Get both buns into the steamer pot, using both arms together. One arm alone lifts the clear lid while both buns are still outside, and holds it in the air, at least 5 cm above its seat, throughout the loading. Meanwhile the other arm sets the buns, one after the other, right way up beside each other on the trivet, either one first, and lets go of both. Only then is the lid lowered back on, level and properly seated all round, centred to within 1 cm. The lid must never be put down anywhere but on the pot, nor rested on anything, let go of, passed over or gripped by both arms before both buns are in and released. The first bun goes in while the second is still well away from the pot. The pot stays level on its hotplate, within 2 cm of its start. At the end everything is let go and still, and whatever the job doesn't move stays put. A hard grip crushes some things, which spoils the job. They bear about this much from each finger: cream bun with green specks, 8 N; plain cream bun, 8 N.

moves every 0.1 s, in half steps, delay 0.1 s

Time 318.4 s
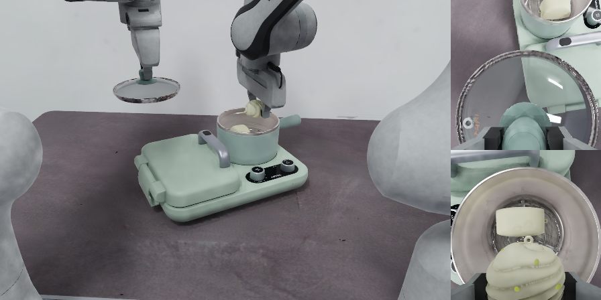C530 R523599466501600500464500593053e572489377 L456574461500600500531500405033e426475356

R509568514511498473500
R497570512509502480500
R491568513505502488500
R491556513504502494500
R493546514504504496500
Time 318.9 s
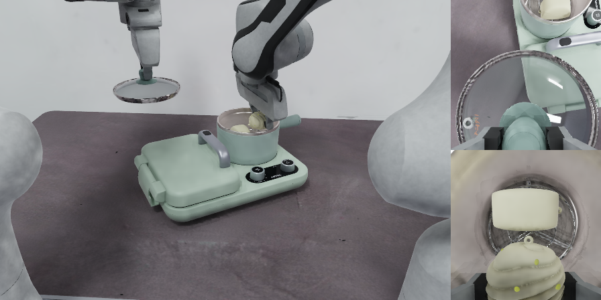C530 R525607466511599503462501592053e570491379 L456574461500600500531500405033e426475356

R495536514504504496500
R495530514506504496500
R493524514504504496500
R493522512504504496500
R493522512504504496500
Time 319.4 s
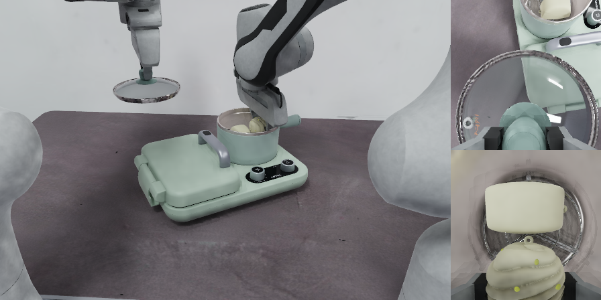C530 R525610466511599503462501592053e570492381 L456574461500600500531500405033e426475356

R493522512504504496500
R493522512504502496500
R493520510
R493514510
R495506512
R497502512
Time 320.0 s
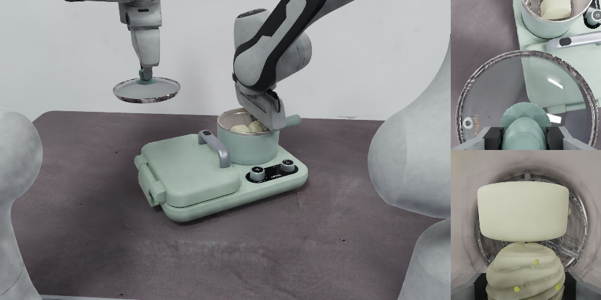C530 R525613466513599505462501593053e569493382 L456574461500600500531500405033e426475356

R497500512
R498498506
hold
hold
hold
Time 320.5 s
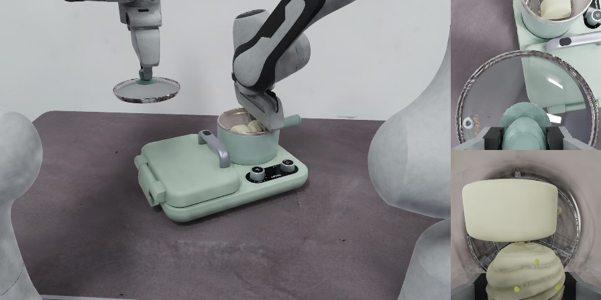C530 R524613468512599505463500593053e569494383 L456574461500600500531500405033e426475356

hold
R502498498500500498512
R502498498500500498512
R502498498500502498507
hold
hold
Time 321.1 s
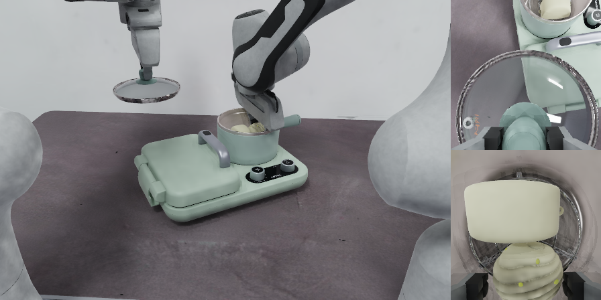C530 R524613468513599505463500593064e569494383 L456574461500600500531500405033e426475356

hold
R500492498
R500484496
R498466492
R495448486
R489424485 L522500501
R485406481 L544500502
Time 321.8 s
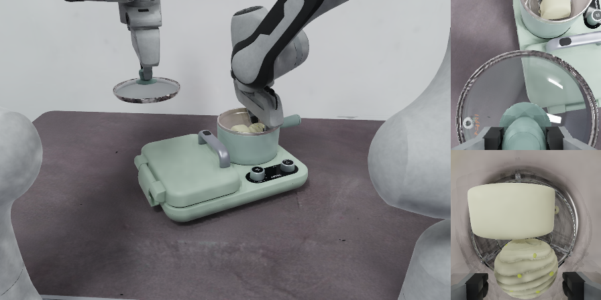C530 R524611468514599506463500593064e569494382 L456574461500600500531500405033e426475356

R522402469496500506514 L598498505
R564406461495498510514 L643498511
R621432446493496514508 L683496519496502502490
R665456431491496516500 L703498523494502504490
R680478423493496518500 L704504527492502504490
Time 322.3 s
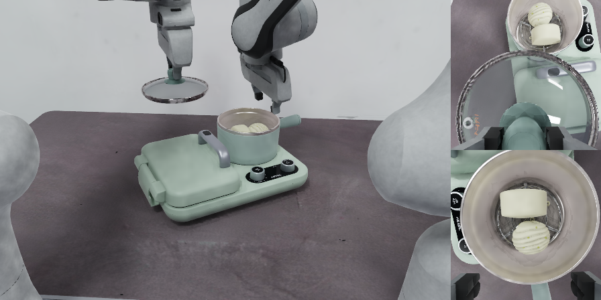C530 R530594466511599504465500594078e570485371 L477573460500600501531501405033e430476359

R674490419495496518500 L698512532492502504490
R644494424497496514500 L666528533492502504490
R617496432499496512500 L638540533492500504490
R577496446500496508500 L592544529494500504490
R552496459502496508500 L557540525494500504490
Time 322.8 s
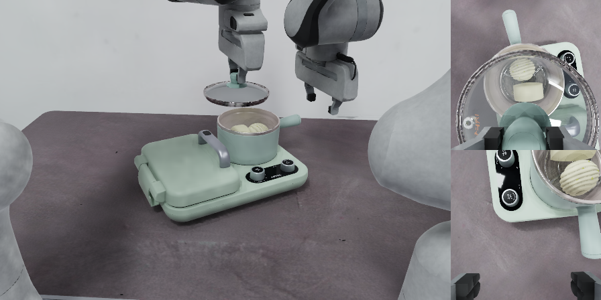C530 R560592457503600498464502593078e574478358 L511577461499600498530499405033e441484373

R528498468504498506500 L525522521
R515500475504498504500 L509504518
R509500480504498504500 L501490514
R507500482 L499486510
R507500482504498504500 L496486508
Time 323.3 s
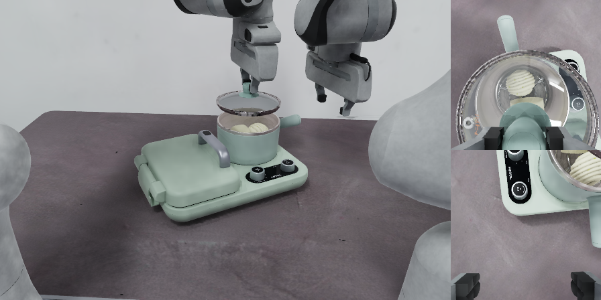C530 R564592454502600498464502593078e574477355 L516583463498600497530497405033e445488378

R507500482504498504500 L496488508
R507500484 L498490506
R507498486 L498496506
R502498492
L500504502
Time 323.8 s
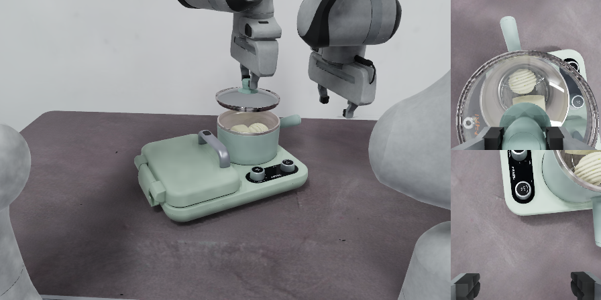C530 R565592452500600500464500593078e573476353 L516581464497600497530498405033e445488378

R496500502 L500506502
R496502504
R498502504
R500502504
R500502504
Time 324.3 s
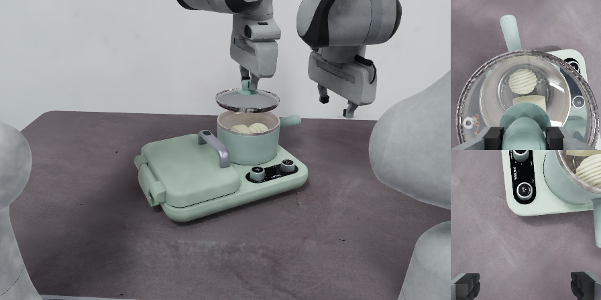C530 R565591452500600500463500593078e572476352 L516582464497600496530497405033e445489380

R498502504
R498502504
R498502504
R498502504
R498502504 L500516498
R498502504 L502536496
R498502504 L502550496
R498502504 L502560494
R498502504 L502552494
R498502504 L500540494
R498502504 L500526494
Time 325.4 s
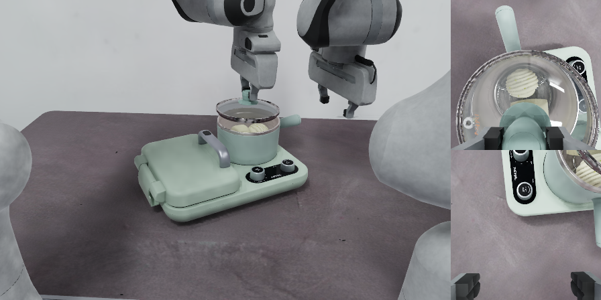C530 R565592452500600500463500593078e573476352 L516589464497600495530496405033e446491382

R498502504 L500516496
L498512496
L500512496
L500514496
L500514496
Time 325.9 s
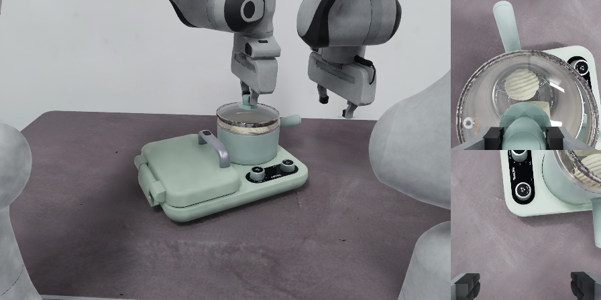C530 R565592452500600500463500593078e573476353 L516591464497600495530496405033e446492383

L500514496
L500514496
L500514498
L500512498
L500512498
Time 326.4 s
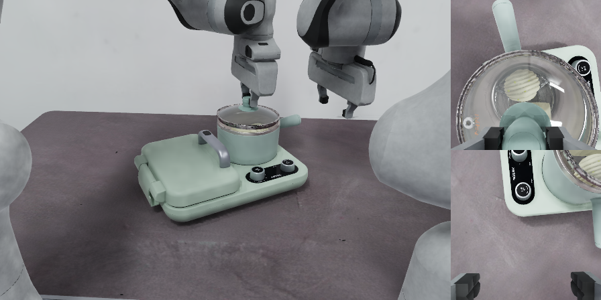C530 R565592452500600500463500593078e573476353 L516592464497600495530496405033e446492383

L502512498
L502512498
L502512498506498498490
L500510498
L500510496
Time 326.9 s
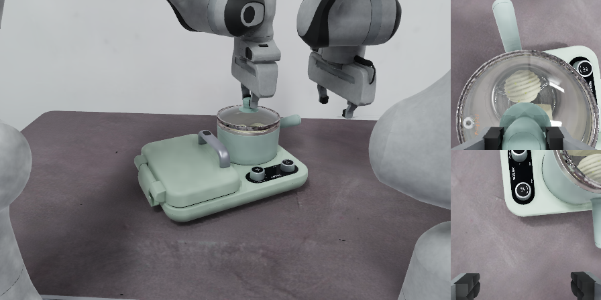C530 R565592452500600500463500593078e573476353 L516593465497600495530496405033e447493384

L498508496
L498506496
L498506496
L498504494
L496502494
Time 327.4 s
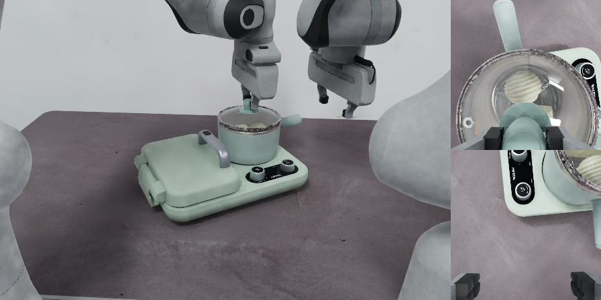C530 R565592452500600500463500593078e573476353 L517594465498600497531498405033e447493384

L496502494
L496502494
L496502494
L496502494
L496502494
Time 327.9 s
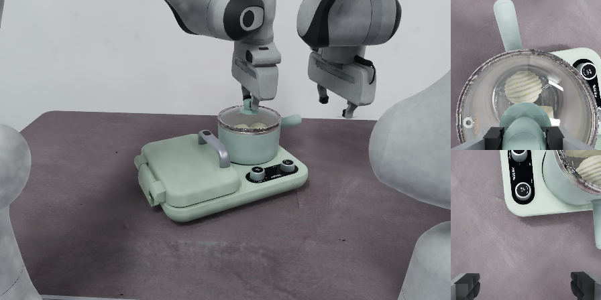C530 R565592452500600500463500593078e573476353 L517594465498600498531499405032e447492383

L496500494
L496500494500500498490
L498500496504500496490
L498500496504500496521
L498500496502500498521
L498500498500500498519
L502494504
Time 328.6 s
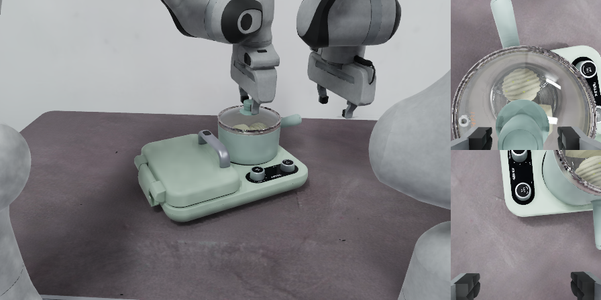C530 R565592452500600500463500593078e573476353 L516595463499600499530500405053e447492382

L507488510
L507486510
L504488508
L504492506
L502496506
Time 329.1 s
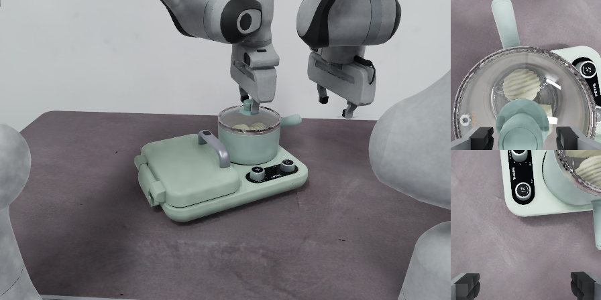C530 R565592452500600500463500593078e573476353 L516595464499600500530500405050e446491382

L502486504
L500474502
L488440499498500500528
L476412491498502500528
L461404486498502500515
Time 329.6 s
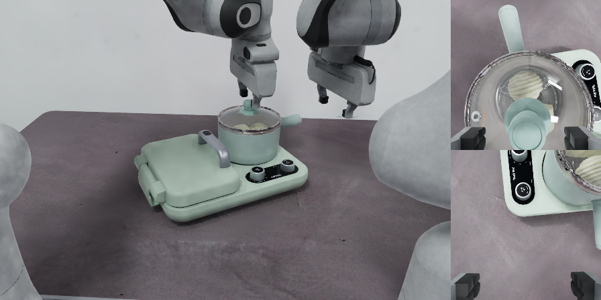C530 R565592452500600500463500593078e573476353 L516590465500600501531501405071e445490380

L451406483
L453434478
L459462476496506500500
L473488477494506500500
L485504479494506500500
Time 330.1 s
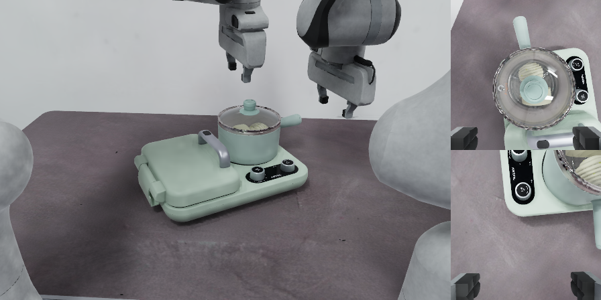C530 R565592452500600500463500593078e573476353 L509575465500600502533502405076e441484373

L493508482494506500500
L497508486496506500500
L497506488496506500500
L497504490496504500500
L497502490
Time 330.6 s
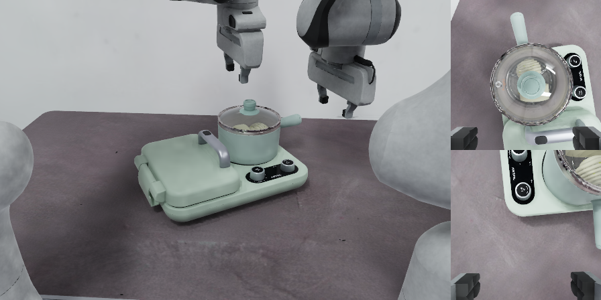C530 R565592452500600500463500593078e573476353 L508575463500600501532501405076e440483372

L496502494
L498500496
hold
hold
hold
